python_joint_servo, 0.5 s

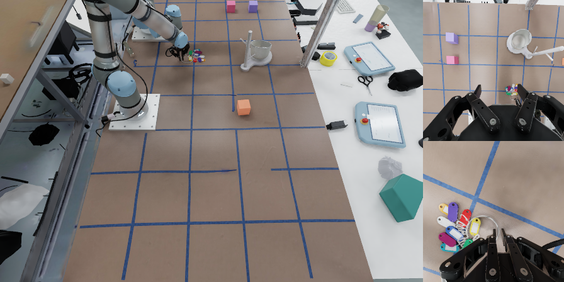R joints 136 -73 126 -144 -91 112, 229 53 16, 0 0 -100, -91 -41 0, 17. L joints -88 -86 -88 -87 89 0, 506 257 391, 12 -1 -99, 4 -100 2, 88. Camera 424 -1117 998, 0 49 -87, 100 -1 -1
right.servo_j([2.376, -1.276, 2.195, -2.506, -1.596, 1.959])
right.gripper.move(0.017)
left.servo_j([-1.534, -1.507, -1.543, -1.527, 1.554, -0.006])
left.gripper.move(0.088)

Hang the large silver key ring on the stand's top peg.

right.servo_j([2.375, -1.263, 2.198, -2.522, -1.596, 1.958])
right.gripper.move(0.016)
